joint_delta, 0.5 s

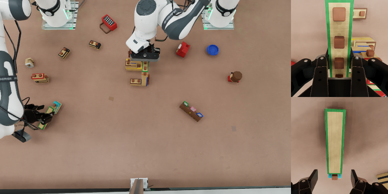R joints 2 56 -8 -63 22 87 23, 623 -471 68, -48 30 -83, -53 -85 0, 66. L joints -38 20 -14 -109 7 128 -54, 387 37 171, 1 0 -100, -5 -100 0, 32. Camera 885 16 1050, -32 2 -95, 1 100 2

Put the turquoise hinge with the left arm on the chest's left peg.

R499493501482505514505499 L503503499502494497506468
